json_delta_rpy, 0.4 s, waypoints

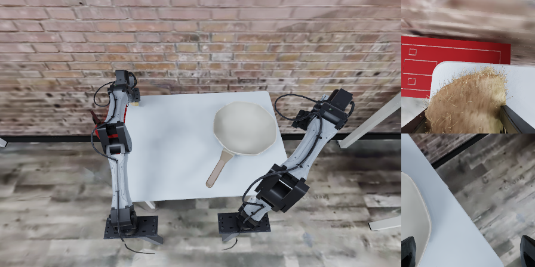R 288 -477 261, 40 -28 -87, -57 -82 0, 87. L 644 288 49, 56 6 -83, 10 -100 0, 49. Camera -127 -39 950, 51 -3 -86, -4 -100 1

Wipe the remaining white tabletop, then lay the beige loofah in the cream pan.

{"right": {"position": {"x": -0.4, "y": 0.6, "z": 0.3}, "rotation": {"roll": -0.2, "pitch": 0.0, "yaw": -0.2}, "grip": 0.90}, "left": {"position": {"x": 1.0, "y": -0.6, "z": -16.0}, "rotation": {"roll": 0.2, "pitch": -0.6, "yaw": -0.2}, "grip": 0.35}}
